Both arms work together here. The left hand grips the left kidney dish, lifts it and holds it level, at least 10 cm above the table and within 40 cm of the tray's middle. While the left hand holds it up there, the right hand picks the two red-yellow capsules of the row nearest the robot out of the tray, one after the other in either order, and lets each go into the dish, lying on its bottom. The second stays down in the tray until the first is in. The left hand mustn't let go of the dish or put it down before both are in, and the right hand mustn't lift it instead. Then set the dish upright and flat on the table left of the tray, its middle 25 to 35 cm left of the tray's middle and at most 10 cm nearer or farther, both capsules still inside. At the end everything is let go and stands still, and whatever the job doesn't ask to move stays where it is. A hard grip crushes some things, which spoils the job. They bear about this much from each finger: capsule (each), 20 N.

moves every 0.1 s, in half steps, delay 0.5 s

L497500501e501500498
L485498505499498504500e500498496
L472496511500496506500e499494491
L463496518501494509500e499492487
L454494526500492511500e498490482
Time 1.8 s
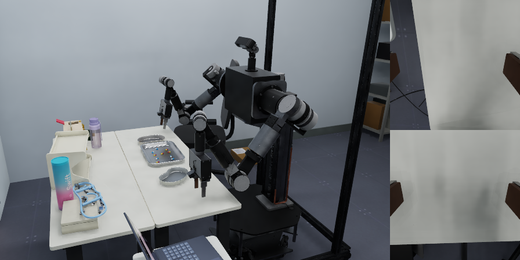C521 R449699801481598495467499594074e484697842 L509691569500600498465502594074e553685584

L449494534502492511500e497486480
L445496544506492513500e498486478
L448498553509490510500e498484476
L453500564512488509500e497480473
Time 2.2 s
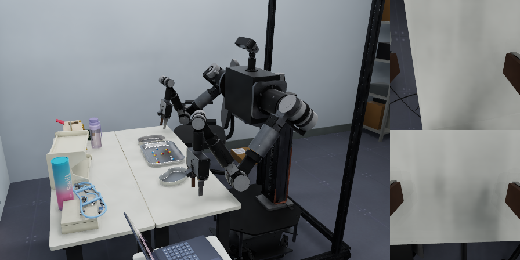C521 R449699801481598495467499594074e484697842 L504690571496600498462501593074e553684582

L459502572514486507500e499480474
L470506576516484502500e499480474
L481510580518484498500e499478474
L489512583519484494500e499480474
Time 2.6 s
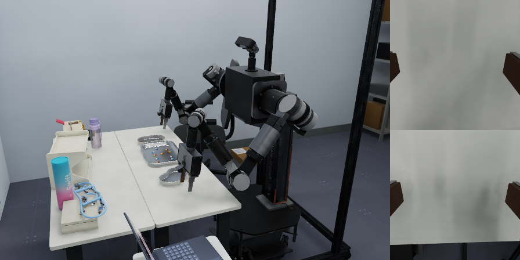C521 R449699801481598495467499594074e484697842 L492689580487599501456493590074e553681578

L498514580521482491500e500480477
L507514575519482488500e502482477
L513516569517484487500e501484479
L518516562516484487500e502486482
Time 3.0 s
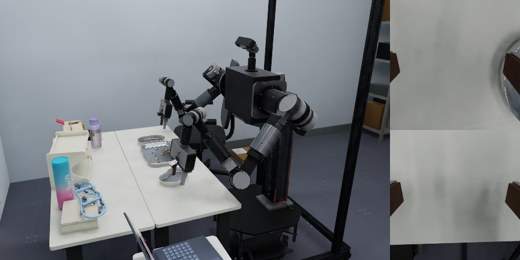C521 R449699801481598495467499594074e484697842 L484690598482598511446481582074e552677572

L519514552514484486500e502488484
L517510540511488487500e502490488
L514508526508492490500e501494492
L508504514504494495500e501496496
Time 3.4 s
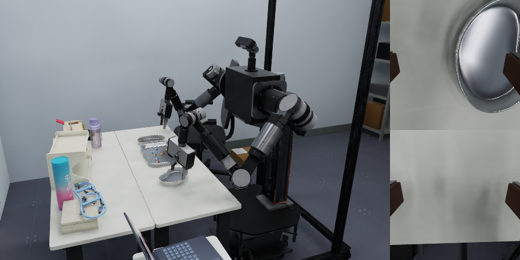C521 R449699801481598495467499594074e484697842 L484693616487596525433473570074e552673567

L502502505e501498498
hold
hold
hold
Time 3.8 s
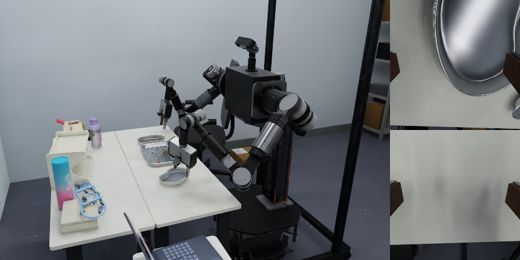C521 R449699801481598495467499594074e484697842 L487695626493594533424473559074e552670564

hold
L501510496500500500460
L501520492500500500460
L500522489500502500469
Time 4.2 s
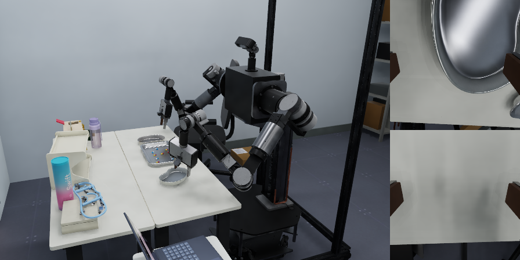C521 R449699801481598495467499594074e484697842 L488696627494594534422474557074e553670563

L500522489500502500481
Re495492519 L500522494500500500493
Re493490525 L499524497
L500524500
L501524503
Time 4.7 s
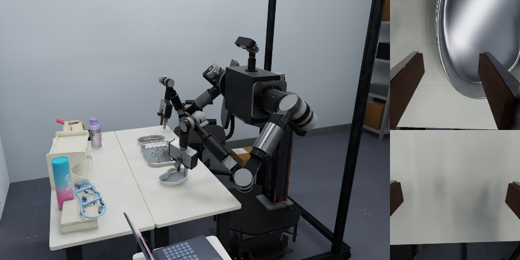C521 R449699801481598495467499594074e484697843 L488698626494594534423474558032e554671563

L500520504
L500514504
Re493490519 L499506502500502500480
Re494492517 L499502502500502500480
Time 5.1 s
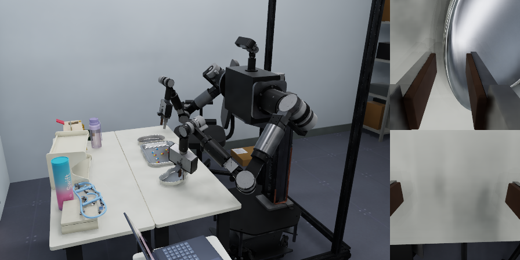C521 R449699801481598495467499594074e483696845 L488703625494594534423474558020e556673562

hold
hold
hold
R501482475497490503460 L497482501
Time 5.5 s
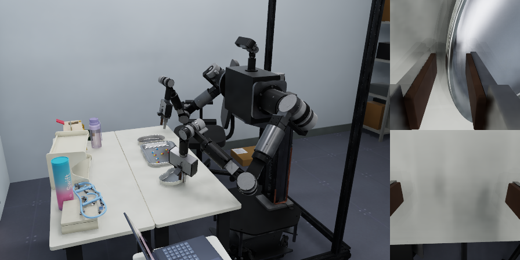C521 R449699801481598495467499594074e483696845 L488707626494594534423474558012e557675563

R503464452496480505460 L494464504500504500496
R503450435495476507469 L473450526500520500496
R502442424495476507481 L453442547500534500496
R501444428495478507493e450458452 L445442557500536500496
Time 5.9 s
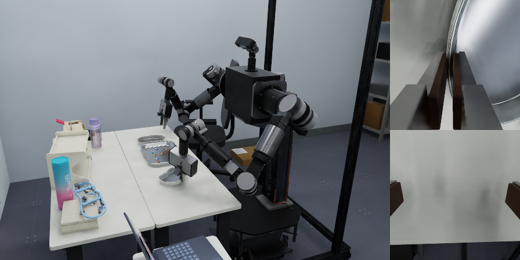C521 R449699801481598495467499594074e482695845 L488707626494594534423474558005e556674563

R501448432495478507500e454458462 L443446558500534500496
R502450437495476507500 L443448558499534502496
R503450435493476506500 L444448558499536502496
R503450433495478507500 L444446558500536500496
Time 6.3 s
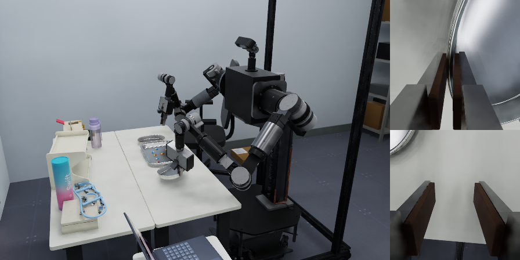C521 R449690790479597489454500589025e475691837 L484699630498594535430474566005e549668567

R503450435495478507500 L444446558500536500496
R504454444495476507500e476462468 L452454550500536500496
R503462452495476507500e480468480 L458460544500536500496
R500482477497488503500 L478476524500518500496
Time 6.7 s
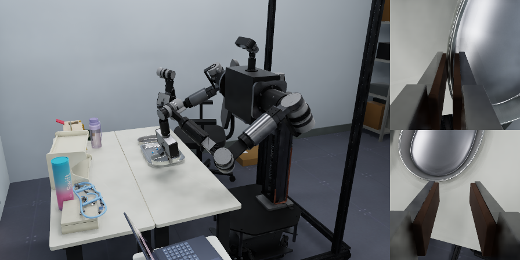C521 R450679775477595481438500579021e466683826 L471688642508594534451474583005e532652581

R501496496 L497492508e497498514
Le500510504
hold
hold
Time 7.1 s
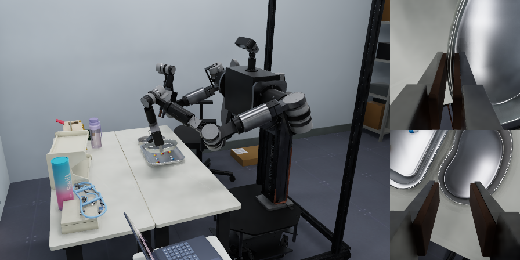C521 R451669761476593473425500566021e461675816 L460678654517594530477474594005e521634598

hold
hold
hold
R503506486501502498500e500500494
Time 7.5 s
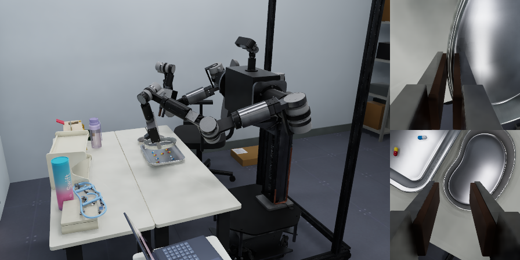C521 R451667760476593472423500564021e460674815 L459676656519594529481474595005e519629604

R509524452502506490500e505502476
R518546415505510481500e508504456
R528566389511514476500e512502438
R539586376515520476500e515500429
R546600381518524479500e518500428
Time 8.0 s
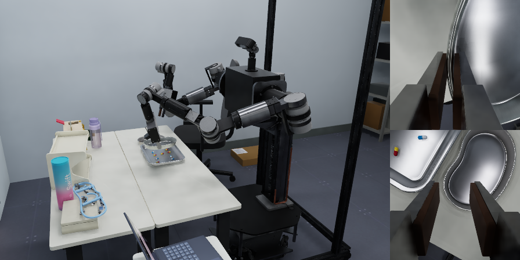C521 R451668759476593472423500564021e460674814 L459676656519594529481474595005e519629604

R545604395521526484500e519498430
R539596416521524491500e518496439
R528576442518520498500e515496454
R515546469511512500500e510496474
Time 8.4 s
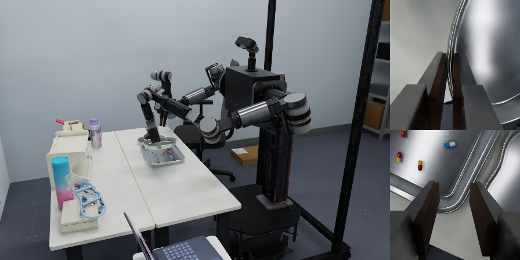C521 R456680738488597479431507572021e462674804 L459676656519594529481474595005e519629604

R506516489e503500491
hold
hold
hold
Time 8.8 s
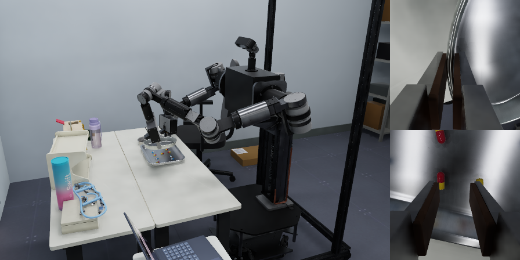C521 R464701717495600495448502585021e466674791 L459676656519594529481474595005e519629604

hold
R501502503
R501504503
R499504502500498500500
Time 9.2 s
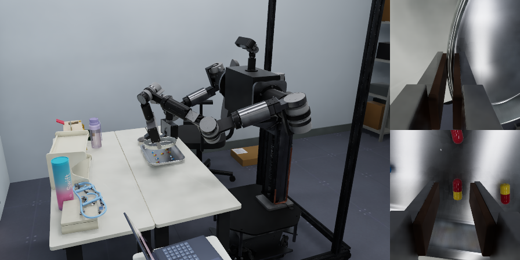C521 R465705714495600498451499587021e467674788 L459676656519594529481474595005e519629604

R499504502e525524490
R502504501e531530486
R505506498498498499500
R502506501
R501504503500498500500
R501504503e520516492
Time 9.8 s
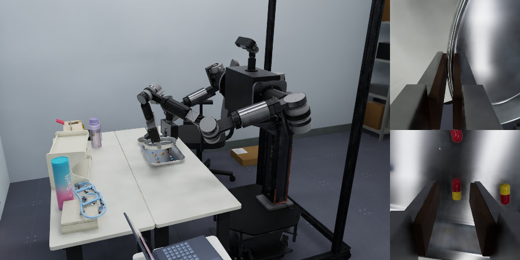C521 R465705715495600498450499587021e468675788 L459676656519594529481474595005e519629604

R499504502e523520489
R503506499
R502506501
R502504501
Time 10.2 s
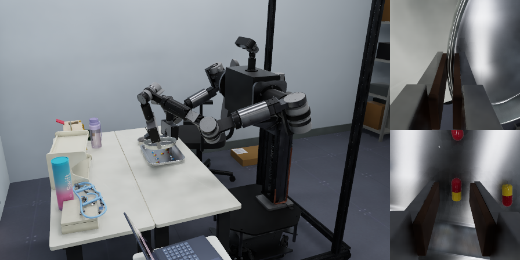C521 R466706715495600497449500586021e471678787 L459676656519594529481474595005e519629604

R500504500e516512491
R500504500e521514491
R503504499
hold
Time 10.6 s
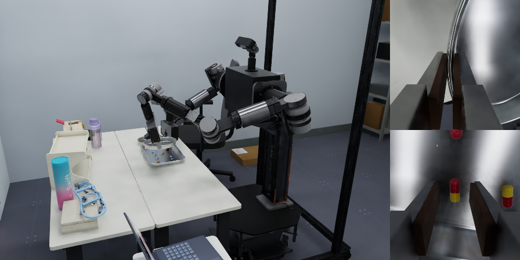C521 R466707715495600497449500586021e474681786 L459676656519594529481474595005e519629604

R500502500
R500504500
R500504500e516512491
R499504502e519512490
